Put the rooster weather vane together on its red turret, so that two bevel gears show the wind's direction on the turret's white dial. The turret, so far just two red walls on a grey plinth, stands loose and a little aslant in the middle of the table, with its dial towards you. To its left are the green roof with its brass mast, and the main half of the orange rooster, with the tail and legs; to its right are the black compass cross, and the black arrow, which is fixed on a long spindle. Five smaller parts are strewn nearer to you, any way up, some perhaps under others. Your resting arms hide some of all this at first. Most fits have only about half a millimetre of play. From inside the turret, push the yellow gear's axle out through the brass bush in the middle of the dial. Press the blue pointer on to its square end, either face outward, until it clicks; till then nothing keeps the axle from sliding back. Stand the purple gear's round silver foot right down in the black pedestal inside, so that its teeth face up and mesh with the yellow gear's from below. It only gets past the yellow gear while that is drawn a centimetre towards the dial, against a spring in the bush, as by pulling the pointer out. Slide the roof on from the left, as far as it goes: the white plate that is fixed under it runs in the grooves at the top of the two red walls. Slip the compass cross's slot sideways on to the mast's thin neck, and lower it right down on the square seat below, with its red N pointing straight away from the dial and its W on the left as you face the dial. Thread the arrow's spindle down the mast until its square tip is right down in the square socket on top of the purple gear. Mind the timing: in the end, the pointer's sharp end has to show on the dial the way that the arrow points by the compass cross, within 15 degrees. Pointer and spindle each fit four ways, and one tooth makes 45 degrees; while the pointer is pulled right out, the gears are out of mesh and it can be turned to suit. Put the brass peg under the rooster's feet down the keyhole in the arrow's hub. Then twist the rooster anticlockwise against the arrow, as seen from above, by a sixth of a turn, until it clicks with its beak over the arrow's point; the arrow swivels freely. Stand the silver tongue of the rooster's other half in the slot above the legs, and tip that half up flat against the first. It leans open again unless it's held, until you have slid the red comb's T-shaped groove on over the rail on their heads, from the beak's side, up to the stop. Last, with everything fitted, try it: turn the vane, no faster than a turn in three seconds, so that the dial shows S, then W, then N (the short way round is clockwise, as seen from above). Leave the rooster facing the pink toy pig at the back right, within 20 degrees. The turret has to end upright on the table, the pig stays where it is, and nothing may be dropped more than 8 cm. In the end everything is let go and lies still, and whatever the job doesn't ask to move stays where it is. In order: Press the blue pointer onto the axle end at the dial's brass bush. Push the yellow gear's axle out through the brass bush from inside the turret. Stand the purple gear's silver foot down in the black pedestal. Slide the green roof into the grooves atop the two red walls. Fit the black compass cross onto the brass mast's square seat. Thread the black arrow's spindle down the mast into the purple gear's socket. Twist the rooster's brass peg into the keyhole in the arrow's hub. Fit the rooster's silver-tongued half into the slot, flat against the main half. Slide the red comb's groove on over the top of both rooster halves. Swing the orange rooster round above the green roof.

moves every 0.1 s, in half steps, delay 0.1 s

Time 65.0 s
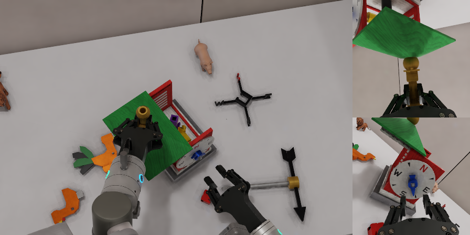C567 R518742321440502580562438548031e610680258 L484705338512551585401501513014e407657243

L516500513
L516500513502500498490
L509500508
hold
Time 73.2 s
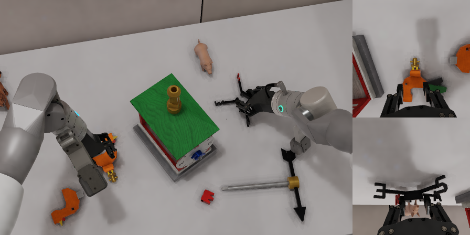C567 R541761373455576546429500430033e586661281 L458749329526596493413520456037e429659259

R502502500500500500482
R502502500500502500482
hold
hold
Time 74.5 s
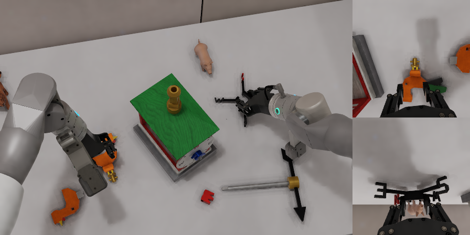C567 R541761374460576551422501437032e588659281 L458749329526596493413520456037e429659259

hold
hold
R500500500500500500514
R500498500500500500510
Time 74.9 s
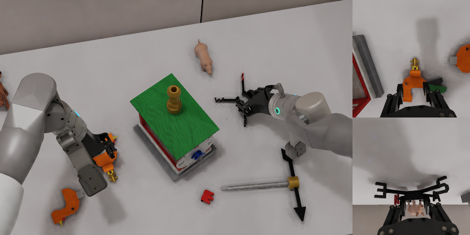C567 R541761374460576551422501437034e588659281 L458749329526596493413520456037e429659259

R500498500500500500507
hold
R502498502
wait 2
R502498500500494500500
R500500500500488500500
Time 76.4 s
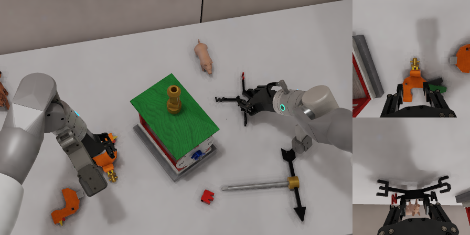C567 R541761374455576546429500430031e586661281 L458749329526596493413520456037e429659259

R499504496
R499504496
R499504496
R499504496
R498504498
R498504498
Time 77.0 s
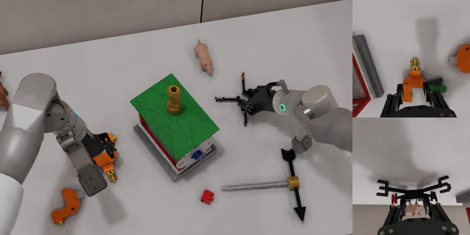C567 R541761374455577546429500430031e586661281 L458749329526596493413520456037e429659259

R498504498
R499502496
R499502496
R498502498
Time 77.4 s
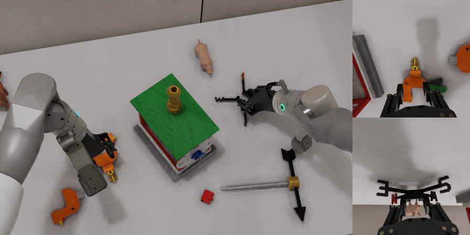C567 R541761374455577546429500430031e586661281 L458749329526596493413520456037e429659259

hold
hold
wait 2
R500490498
R500478498
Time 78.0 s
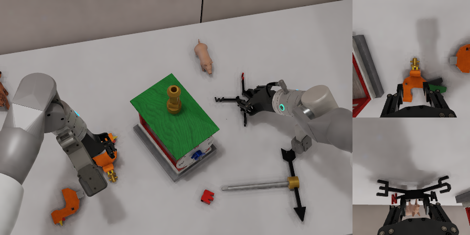C567 R541761373455577545429500430031e587659281 L458749329526596493413520456037e429659259

R510446502502498500490
R519416509504496501490
R543404510506488501490
R561408501506480501490
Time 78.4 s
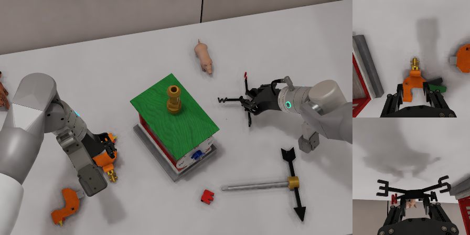C567 R546749370451578540435499424031e596649280 L458749329526596493413520456037e429659259

R553408489504476501490
R525400482504474501490e557450477
R484390473506468503490e549448478
R457380466505468505490
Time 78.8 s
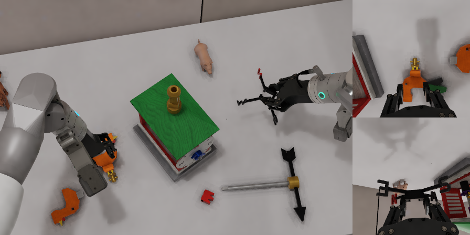C567 R550734363445578530451499413031e604639278 L458749329526596493413520456037e429659259

R434386462506466503490
R428394461506468503490
R413408462506474503490
R404418467506478503490e489470502
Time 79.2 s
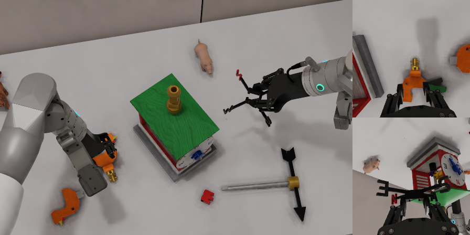C567 R535716352439578517472499404031e606630277 L458749329526596493413520456037e429659259

R394428469504480503490e478480508
R389436470504482503490
R400450480504486503490
R414462491504490503490
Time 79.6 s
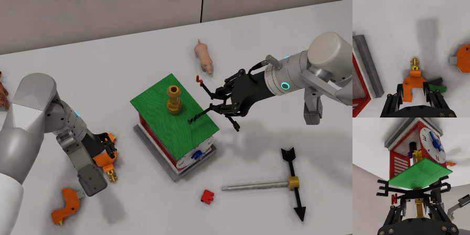C567 R512706344437577508485498401031e600626279 L458749329526596493413520456037e429659259

R442478506506496503490
R461486513
R483490513
R492488511
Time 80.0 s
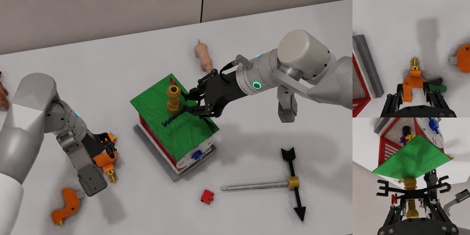C567 R506705344437577508487499401031e596626281 L458749329526596493413520456037e429659259

R498488512
R498488512
R498488512
R498488512
R499490508
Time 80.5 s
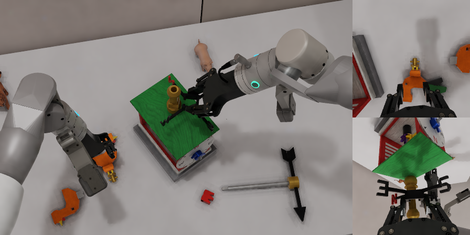C567 R506705345436577509487500401031e596626281 L458749329526596493413520456037e429659259

R499492504
R499494504
hold
hold
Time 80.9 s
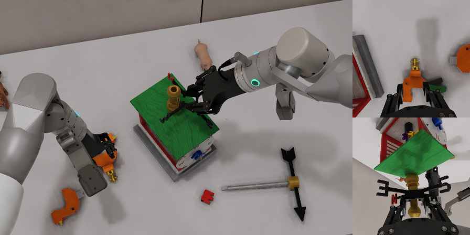C567 R506704346436576509486501401031e595625281 L458749329526596493413520456037e429659259

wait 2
R492500501
R486500502498502498490
R482502501
R479502502
R479504502
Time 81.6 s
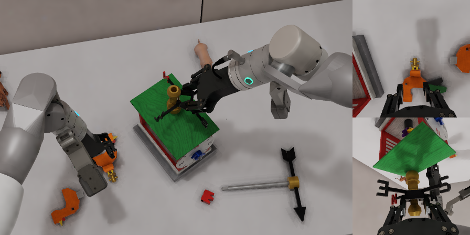C567 R502703346437577510486500401031e593625282 L458749329526596493413520456037e429659259

R479504502
R484504501
R488504500
R494508499
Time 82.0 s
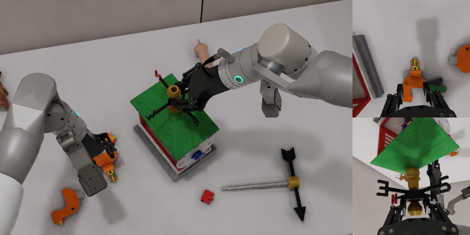C567 R499703347437577510486500401031e590626283 L458749329526596493413520456037e429659259

R496512497
R500516500
R500516500
R500516500
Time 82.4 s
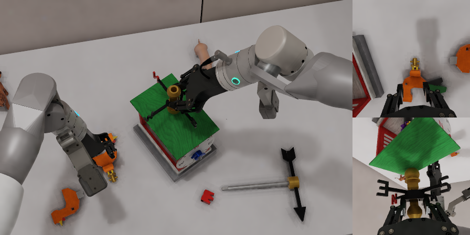C567 R498705346437577509486500401031e590627283 L458749329526596493413520456037e429659259

R502516498
R502512498
R502510498
R502510498
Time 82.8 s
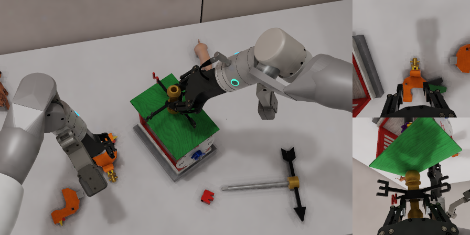C567 R498706347436577510485501401031e589627283 L458749329526596493413520456037e429659259

R503510496
R503508496
R505508497
R503508496
R502506498
R502504498
R502504498
R502504498
R502504498
R502502498
hold
R502504498
R502504498
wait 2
R502508498
R502514498
R502518498
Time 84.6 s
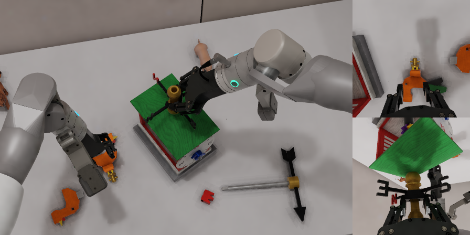C567 R498707347436577510485501401031e589628283 L458749329526596493413520456037e429659259

R500520500
R500514500
R502508498
hold
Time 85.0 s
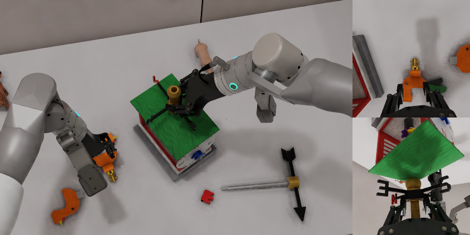C567 R498709347437577510485500401031e589629283 L458749329526596493413520456037e429659259

hold
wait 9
R502500498500500500514
R502498498500500500512
R500496500500500500509
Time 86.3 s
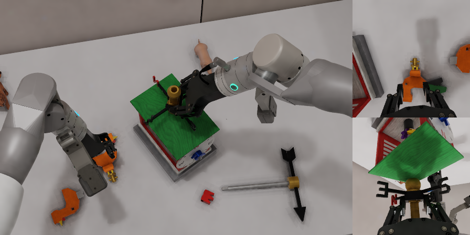C567 R499711346437577509485500401041e589629283 L458749329526596493413520456037e429659259

R495490505
R495490505
R495490505
R495490505
R495490505
R495492505
R498494502
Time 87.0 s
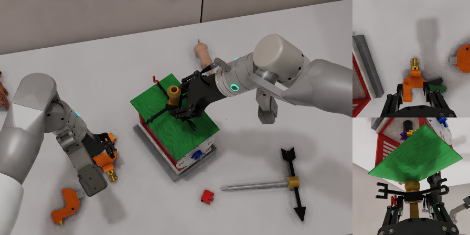C567 R498710346437577509486500401041e589629283 L458749329526596493413520456037e429659259

R498498500
R500498500
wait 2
R508490499
R515480497
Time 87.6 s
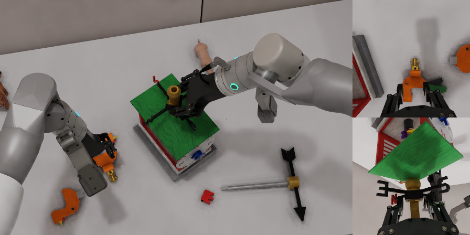C567 R499708346437577510485500401041e591627282 L458749329526596493413520456037e429659259

R534466494500502500500
R548456490500504500500
R564478481500520498500
R571508468498534498500
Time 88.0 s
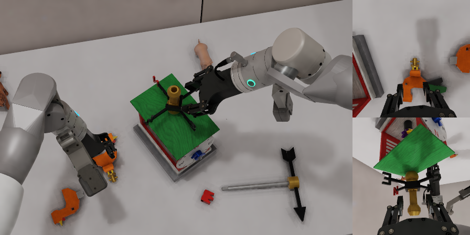C567 R509703344439577517474501403041e602625277 L458749329526596493413520456037e429659259

R582538447497546495478
R593552443497554495478
R593560435497554495486
R593566435497554495500
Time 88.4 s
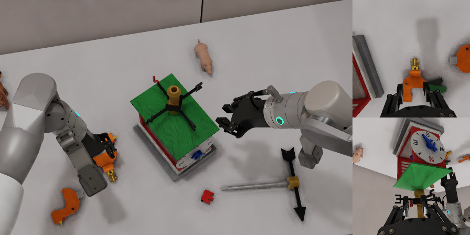C567 R529712335453579540438502421020e619628267 L458749329526596493413520456037e429659259

R591574435495552495500
R588580436495552495500
R586586438495550495500e535548463
R584588438494548497500e526548470
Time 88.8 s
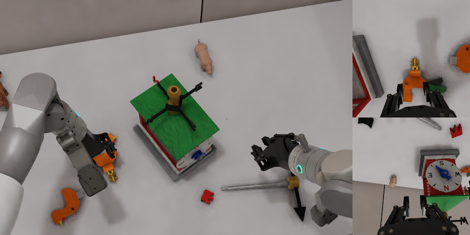C567 R547727325474580553413504451020e627636259 L458749329526596493413520456037e429659259

R581592441494548497500
R581594441495548495500
R571588445495542495500
R562580450494536497500
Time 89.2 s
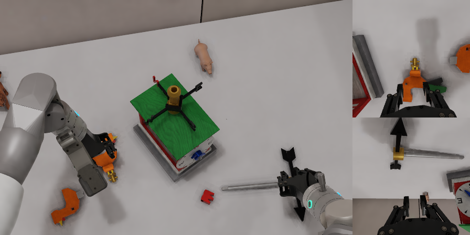C567 R562742316492581558402505480020e629642257 L458749329526596493413520456037e429659259

R543556465496524497500
R528538477496514497500
R512518488498506498500
R505510493
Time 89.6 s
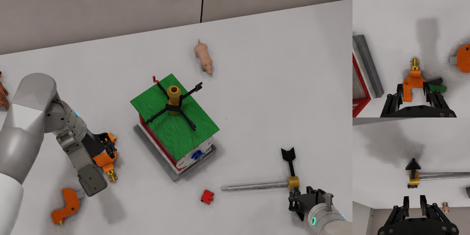C567 R568750312501582557401506492020e629646257 L458749329526596493413520456037e429659259

R500504498
hold
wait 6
R500512500
R500522500
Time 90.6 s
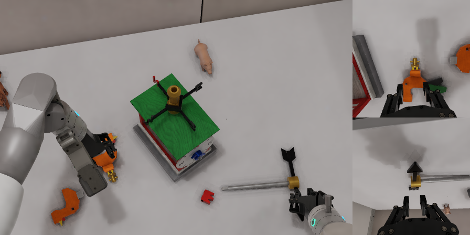C567 R568751312501582557401507492020e628647258 L458749329526596493413520456037e429659259

R498538500
R496550501
R497546504498500500500
R498538510
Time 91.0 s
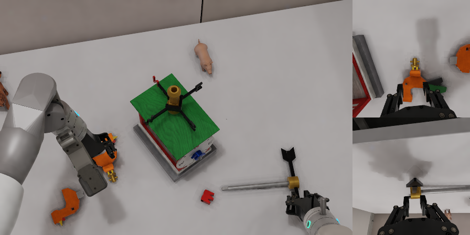C567 R568760312501582557401507492020e625650261 L458749329526596493413520456037e429659259

R500526514
R500520514
R499510508500502500480
R498502502500502500480
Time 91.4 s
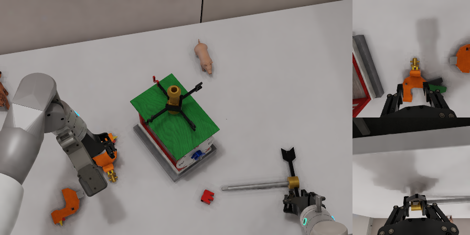C567 R568764314502583556401507492009e623652263 L458749329526596493413520456037e429659259

R498498502500500502491
R500498502500500502493
R500498502500500500493
R498498502500500500493
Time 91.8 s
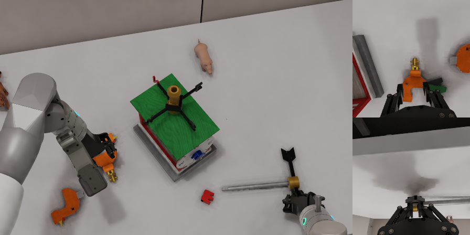C567 R568764314502583556401507492008e623652263 L458749329526596493413520456037e429659259

hold
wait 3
R500484502
R500470502
R493438507504496499493
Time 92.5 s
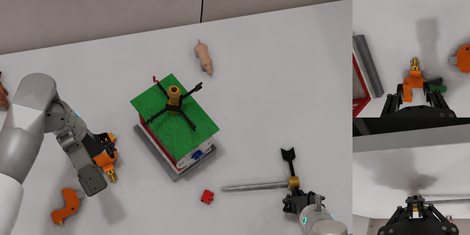C567 R568761314501583556401507492008e624650262 L458749329526596493413520456037e429659259

R484412509509490497493
R459394523519472493493
R441388534526458488493
R435386535529454485493
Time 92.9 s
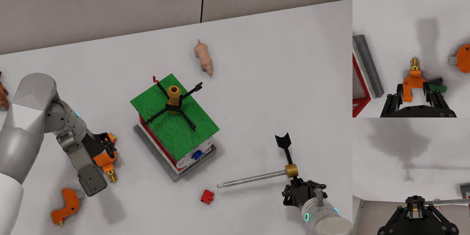C567 R559739319492574566406517470008e627643260 L458749329526596493413520456037e429659259

R437386536532454481493
R435386535532458479493e502480498
R433386535534460480493e500482502
R433384537536460478493
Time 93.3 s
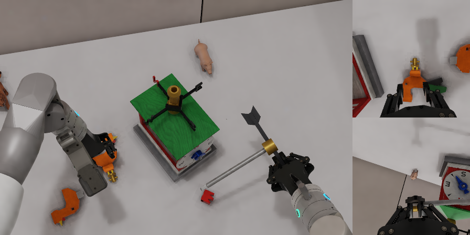C567 R546716327480559578424541450008e626637261 L458749329526596493413520456037e429659259

R431386535535462474493
R431384535537466472493
R429382536539466472493
R431384535542470471493e474470522
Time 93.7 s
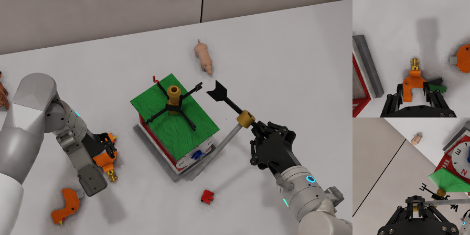C567 R532693334470542586449569448008e622631265 L458749329526596493413520456037e429659259

R433382537544472469493e470468523
R431384535544474469493
R435382537546478469493
R435384535546482469493
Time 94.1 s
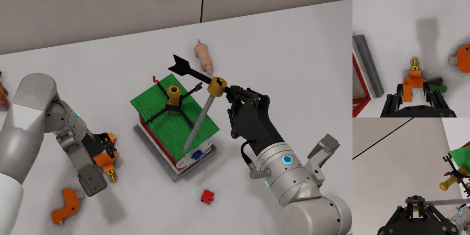C567 R518669341462522590476591468008e614622269 L458749329526596493413520456037e429659259

R435384535548484470493
R440396532545486473493
R450410530541488477493
R466448520527492482493
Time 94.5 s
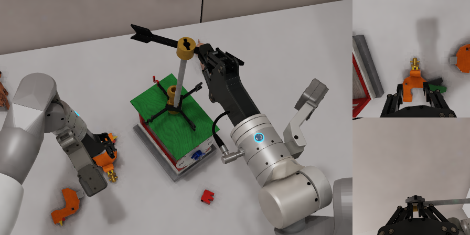C567 R507651346455504589494600493008e606614272 L458749329526596493413520456037e429659259

R480476513518496489493
R491508506507500495493e472484507
R497522504e476492508
R498516502
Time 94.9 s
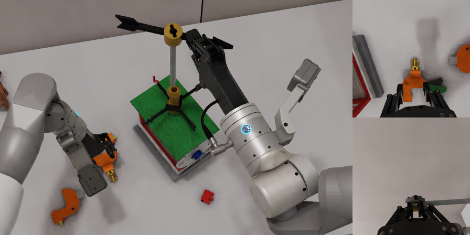C567 R504650348454499589499600500008e601610273 L458749329526596493413520456037e429659259

R500506502
hold
hold
R502504500
R502508498500498498493
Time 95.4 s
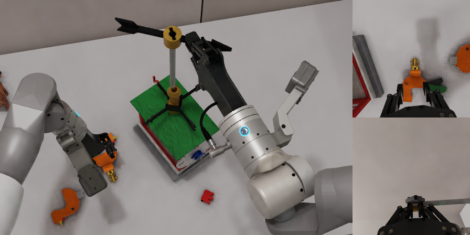C567 R504651348454499589499600500008e600610274 L458749329526596493413520456037e429659259

R502514498
R502514500
R502514500
R500516500
